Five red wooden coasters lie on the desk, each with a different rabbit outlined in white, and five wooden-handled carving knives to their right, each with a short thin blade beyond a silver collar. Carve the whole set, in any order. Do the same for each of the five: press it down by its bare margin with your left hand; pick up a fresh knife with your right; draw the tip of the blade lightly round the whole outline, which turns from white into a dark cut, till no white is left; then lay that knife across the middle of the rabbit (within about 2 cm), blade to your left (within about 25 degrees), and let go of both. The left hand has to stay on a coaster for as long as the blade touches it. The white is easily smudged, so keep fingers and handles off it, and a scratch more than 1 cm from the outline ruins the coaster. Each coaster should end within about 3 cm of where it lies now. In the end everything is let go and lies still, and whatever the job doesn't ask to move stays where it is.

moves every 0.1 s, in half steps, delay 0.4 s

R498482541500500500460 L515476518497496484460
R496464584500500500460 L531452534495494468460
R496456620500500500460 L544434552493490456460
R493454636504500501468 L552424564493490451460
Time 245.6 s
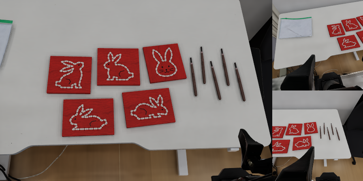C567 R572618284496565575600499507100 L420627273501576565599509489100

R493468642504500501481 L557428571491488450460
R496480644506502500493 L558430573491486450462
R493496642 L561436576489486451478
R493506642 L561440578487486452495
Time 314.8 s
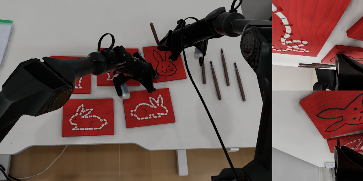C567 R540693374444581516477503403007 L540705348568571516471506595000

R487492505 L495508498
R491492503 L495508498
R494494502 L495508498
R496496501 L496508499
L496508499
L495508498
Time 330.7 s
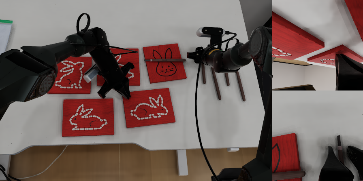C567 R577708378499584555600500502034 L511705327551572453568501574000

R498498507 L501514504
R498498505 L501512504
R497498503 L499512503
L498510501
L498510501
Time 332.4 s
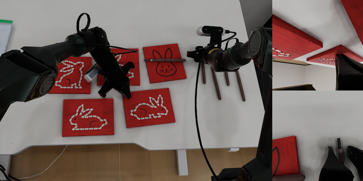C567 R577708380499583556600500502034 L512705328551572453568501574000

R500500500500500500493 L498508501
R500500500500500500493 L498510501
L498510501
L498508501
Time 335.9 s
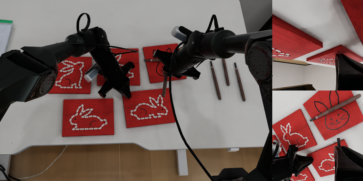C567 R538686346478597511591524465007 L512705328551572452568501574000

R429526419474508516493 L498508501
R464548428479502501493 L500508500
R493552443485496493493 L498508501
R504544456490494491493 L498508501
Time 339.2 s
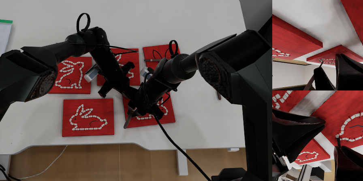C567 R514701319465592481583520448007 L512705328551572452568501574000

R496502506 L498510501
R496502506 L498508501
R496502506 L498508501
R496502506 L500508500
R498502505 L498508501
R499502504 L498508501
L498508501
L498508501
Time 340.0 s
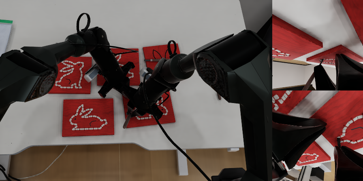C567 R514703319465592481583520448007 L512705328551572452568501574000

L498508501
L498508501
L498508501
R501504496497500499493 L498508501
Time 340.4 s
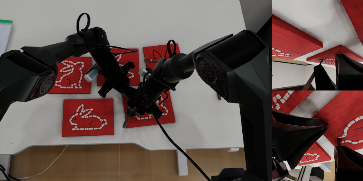C567 R513703320465592481583521449007 L512705328551572452568501574000

R499508492 L498508501
R500508483495498498493 L498508501
R503508473494496496493 L498508501
R504506469494496496493 L500508500
R503508467494496496493 L498508501
R503508467494496496493 L498508501
R504508469494496496493 L498508501
R504506469494496496493 L500508500
R505506471494496496493 L498508501
R504494475495498498493 L498508501
R505480479497500499493 L498508501
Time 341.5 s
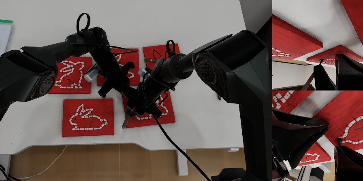C567 R513703320466592481584521449007 L512705328551572452568501574000

R505486479 L500508500
R504490482 L498508501
R503496490 L498508501
R504504492496500499493 L498508501
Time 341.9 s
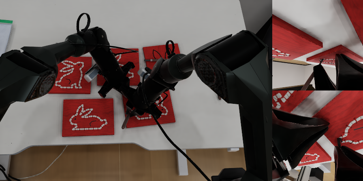C567 R513703319466592481584521450007 L512705328551572452568501574000

R507506491 L500508500
R509510490495502498493 L498508501
R516508490493504498493 L498508501
R521508488492506496493 L498508501
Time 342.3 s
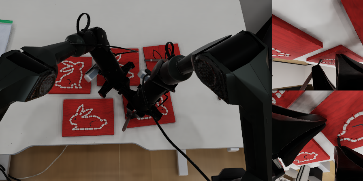C567 R513703318467592480584520450007 L512705328551572452568501574000

R524508485492506496493 L498508501
R527508486492506496493 L500508500
R531508485492506494493 L498508501
R532508482492506494493 L498508501
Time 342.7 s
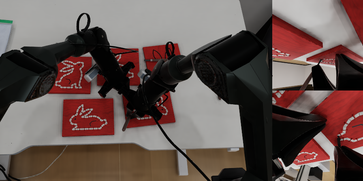C567 R513703318466592480584520450007 L512705328551572452568501574000

R529508475492504494493 L498508501
R527506469491502493493 L498508501
R530506466491502493493 L498508501
R532506463491502493493 L500508500
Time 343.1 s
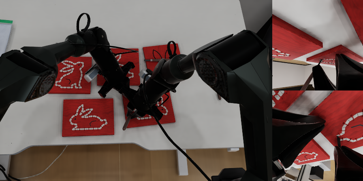C567 R514703318465591479583520448007 L512705328551572452568501574000

R533506461491502493493 L498508501
R534508463491502493493 L498508501
R530508466489502493493 L498508501
R527508467489502493493 L498508501
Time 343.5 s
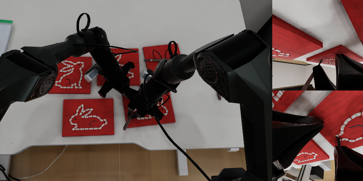C567 R515703318466592479583519448007 L512705328551572452568501574000

R527506469491502493493 L498508501
R525506470492502494493 L498508501
R524494472492502496493 L498508501
R523480475495500498493 L498508501
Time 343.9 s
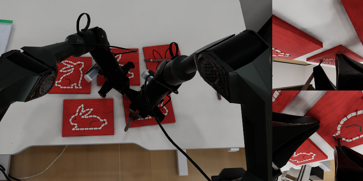C567 R516703317466592479583518447007 L512705328551572452568501574000

R517484481 L498508501
R507490491 L498508501
R500496500500502500493 L498508501
R499504503498502501493 L498508501
R503506503497504499493 L500508500
R506508504 L498508501
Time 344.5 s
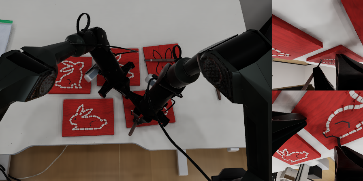C567 R519703313469592477583515447007 L512705328551572452568501574000

R512508504497506499493 L498508501
R519508506497508497493 L498508501
R522506503497510497493 L498508501
R525506504497510497493 L498508501
R525506506499510496493 L498508501
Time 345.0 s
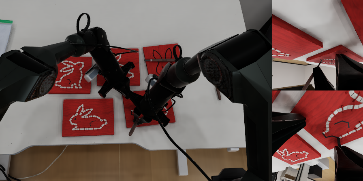C567 R519703313468592476583515446007 L512705328551572452568501574000

R525506506499510496493 L498508501
R527506505499510496493 L498508501
R530506506498510494493 L498508501
R530508506498510494493 L500508500
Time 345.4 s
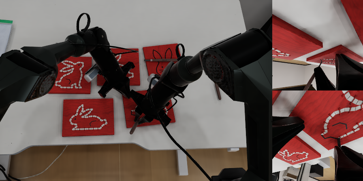C567 R520703314467591475582514444007 L512705328551572452568501574000

R529508505500510494493 L498508501
R527506503501508496493 L498508501
R524506502501506496493 L498508501
R522506503501504496493 L500508500
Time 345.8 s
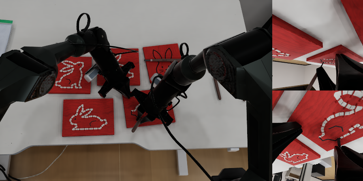C567 R522703315466591475580514441007 L512705328551572453568501574000

R520506502502504495493 L500508500
R515494499502502495493 L498508501
R513480495505500496493 L498508501
R509484495 L500508500
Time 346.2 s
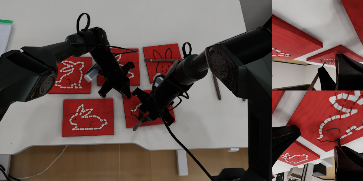C567 R523702315466590475578513439007 L512705328551572453568501574000

R502488499 L500508500
R492490503 L498508501
R491488505 L498508501
R491488505 L500508500
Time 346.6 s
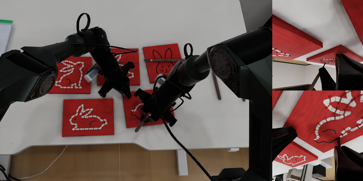C567 R526703314468592476579512439007 L512705328551572453568501574000

R491488505 L500508500
R491488505 L498508501
R491490505 L498508501
R491490505 L500508500
R492492503 L500508500
R494494502 L498508501
R496496499 L498508501
L500508500
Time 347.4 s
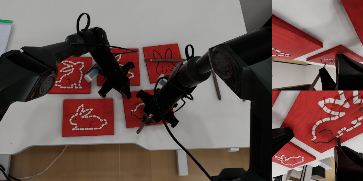C567 R526702314469592477579511439007 L512705328551572453568501574000

L500508500
L498508501
R497506499 L498508501
R498514501497500499493 L498508501
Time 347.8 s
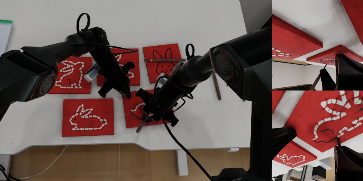C567 R526701314468592478579512439007 L512705328551572453568501574000

R503516501 L500508500
R507518502496502499493 L498508501
R513514502496504499493 L498508501
R520512503495506498493 L500508500
R523510505497506497493 L500508500
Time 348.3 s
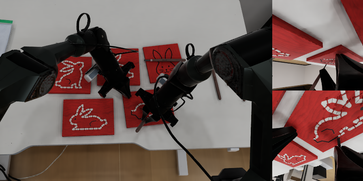C567 R526702315468592477578512439007 L512705328551572453568501574000

R522510503497506497493 L498508501
R517510500 L498508501
R514510497 L498508501
R511508494 L498508501
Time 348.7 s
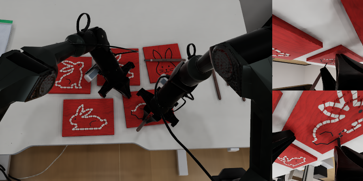C567 R527703315467592477577511437007 L512705328551572453568501574000

R509508495 L500508500
R506490492502498499493 L500508500
R503470490504496501493 L498508501
R499468503507496502493 L498508501
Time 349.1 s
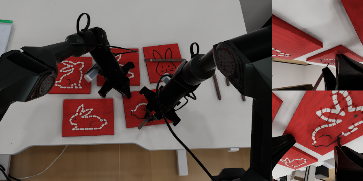C567 R528702316467592477575511435007 L512705328551572453568501574000

R493476517510498503493 L498508501
R491498518 L498508501
R492514513502498499493 L498508501
R494516513 L500508500
R495518510 L498508501
R498520505 L498508501
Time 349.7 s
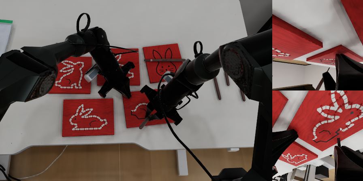C567 R528699316466592479575513436007 L512705328551572453568501574000

R499524504497498499493 L500508500
R505522507 L498508501
R505518509499502498493 L498508501
R512512509499504498493 L498508501
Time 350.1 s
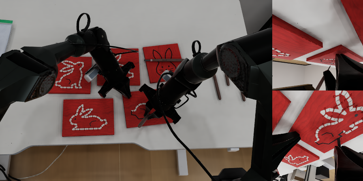C567 R528700317466592479575513436007 L512705328551572453568501574000

R519508510499506498493 L500508500
R524508513499508498493 L500508500
R523508511499508498493 L498508501
R518508509 L498508501
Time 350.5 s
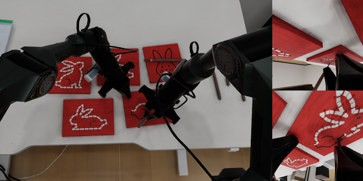C567 R528703317466592478575512435007 L512705328551572453568501574000

R512508504 L498508501
R509508501 L500508500
R506508500 L498508501
R501496497504498499493 L498508501
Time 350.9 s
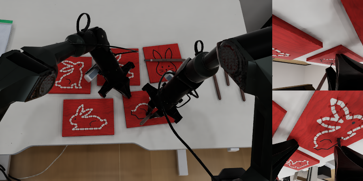C567 R530703319465591479573512432007 L512705328551572453568501574000

R496482495504496499493 L500508500
R497486497504496499493 L500508500
R496494499 L498508501
R498506501 L498508501
R498514501499498498493 L500508500
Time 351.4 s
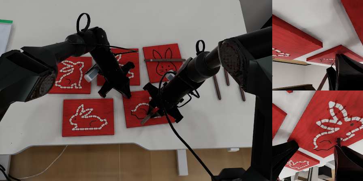C567 R531702319465591479572512432007 L512705328551572453568501574000

R501516496 L498508501
R500518494497498499493 L498508501
R501510491499498498493 L500508500
R503508484497496497493 L500508500
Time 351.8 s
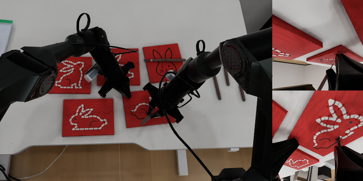C567 R530701318466592479573512432007 L512705328551572453568501574000

R504508482 L498508501
R505508479 L498508501
R505508479 L498508501
R507508478495498498493 L498508501
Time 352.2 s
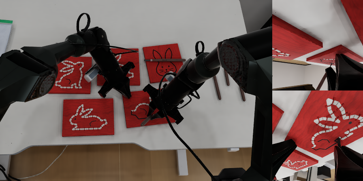C567 R531703318466592478573511432007 L512705328551572453568500574000

R507508478495498498493 L498508501
R507508478495498498493 L498508501
R505508479 L500508500
R506506481 L498508501
R505494483499498498493 L498508501
R502482489 L500508500
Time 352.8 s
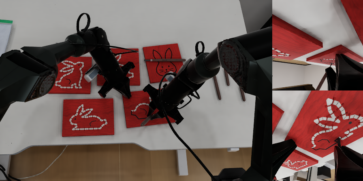C567 R531703318466592479573511432007 L512705328551572453568500574000

R501486491 L498508501
R499494498 L498508501
R497496499 L498508501
R496498499 L500508500
R497498499 L500508500
R497498499 L498508501
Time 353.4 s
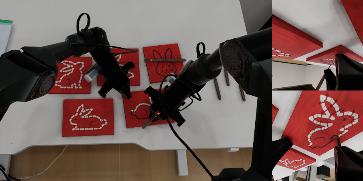C567 R532702316467592477573509432007 L512705328551572453568500574000

R497498499 L498508501
R497498499 L498508501
R497498499 L498508501
L498508501
L498508501
L498508501
L498508501
L498508501
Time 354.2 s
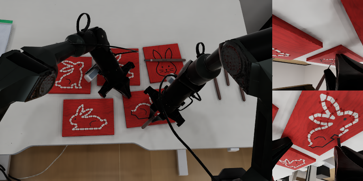C567 R531702316467592477573509433007 L512705328551572453568500574000

L500508500
R501506502 L498508501
R501514502 L498508501
R505516502 L498508501
R508518504499504498493 L498508501
R515516505499508498493 L498508501
R522512507497510497493 L500508500
R524510508497512497493 L498508501
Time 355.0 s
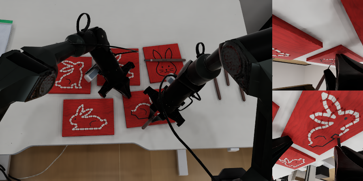C567 R531702315467592477574510434007 L512705328551572453568500574000

R525510504497512497493 L498508501
R523510500497510497493 L500508500
R522510501497510497493 L498508501
R522508503497510497493 L498508501
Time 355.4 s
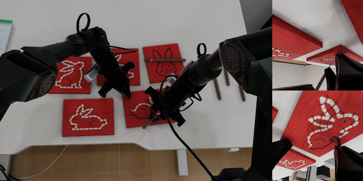C567 R532702316467592478573510432007 L512705328551572453568500574000

R524508502497510497493 L500508500
R522510501497508497493 L500508500
R517508500497506497493 L498508501
R513508500497506497493 L498508501
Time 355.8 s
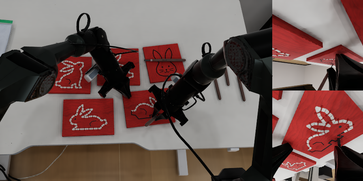C567 R535703317466592479570510429007 L512705328551572453568500574000

R509508497 L498508501
R507488495502502499493 L500508500
R504470492506500500493 L498508501
R496468506509498501493 L498508501
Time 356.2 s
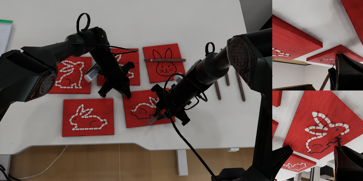C567 R536703318465591479569509428007 L512705328551572453568500574000

R485476522511498502493 L500508500
R483498525507498502493 L498508501
R483512525 L498508501
R488516521 L500508500
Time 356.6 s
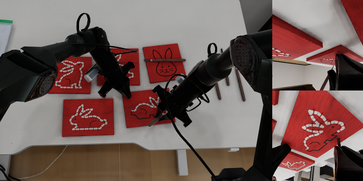C567 R537700316466592480568509428007 L512705328551572453568500574000

R494516513 L498508501
R496518508497500499493 L498508501
R497522510 L500508500
R499522509 L498508501
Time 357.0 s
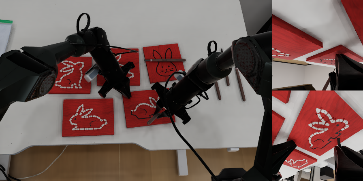C567 R535699318465592482569512429007 L512705328551572453568500574000

R505518507497502499493 L498508501
R511512507497506499493 L498508501
R516508509497508499493 L498508501
R520508508497510499493 L498508501
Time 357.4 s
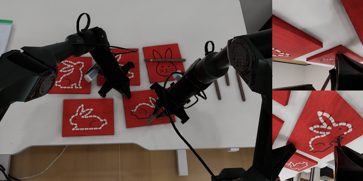C567 R535702319466592481569511429007 L512705328551572453568500574000

R520508503497508499493 L498508501
R519508500497508497493 L500508500
R518508498497508497493 L498508501
R520508497497508497493 L498508501
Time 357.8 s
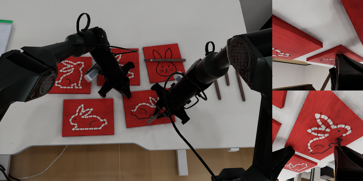C567 R536703319465592480568510428007 L512705328551572453568500574000

R522508496497508497493 L500508500
R523508498497508497493 L498508501
R525508500497510497493 L498508501
R521508499497508497493 L498508501
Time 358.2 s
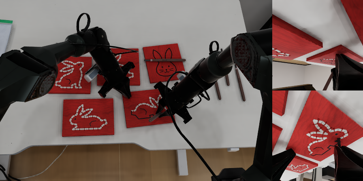C567 R538703320464592481566510426007 L512705328551572453568500574000

R516508498499506496493 L500508500
R512508498 L500508500
R509508497 L498508501
R507488495503502497493 L498508501
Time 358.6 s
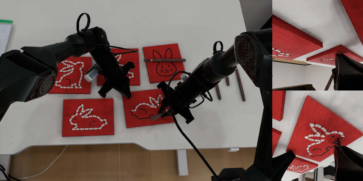C567 R540703320464591481564509424007 L512705328551572453568500574000

R504468494506500500493 L498508501
R486468496509494501493 L498508501
R470476504508490504493 L498508501
R464486506507488502493 L500508500
R466490506505488502493 L498508501
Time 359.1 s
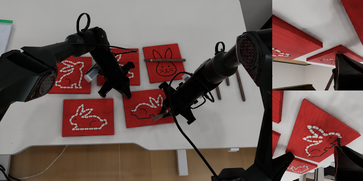C567 R541702319465592482563509423007 L512705328551571453568500574000

R474490511505492502493 L498508501
R480496516505496502493 L498508501
R482502515503496503493 L500508500
R480506516 L500508500
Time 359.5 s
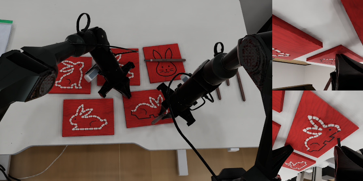C567 R539699317465592482566510426007 L512705328551571453568500574000

R481510513501496502493 L498508501
R484512510 L498508501
R488510508 L500508500
R489506506 L498508501
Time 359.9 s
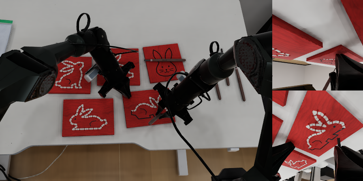C567 R537699318466592482568512428007 L512705328551571453568500574000

R491504505 L498508501
R492502507 L498508501
R492502507 L500508500
R492500507 L498508501
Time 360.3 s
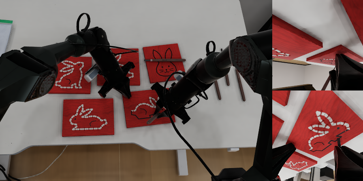C567 R536701319466592482569511429007 L512705328551571453568500574000

R492500507 L498508501
R492500507 L500508500
R493500505 L498508501
L498508501
L498508501
L498508501
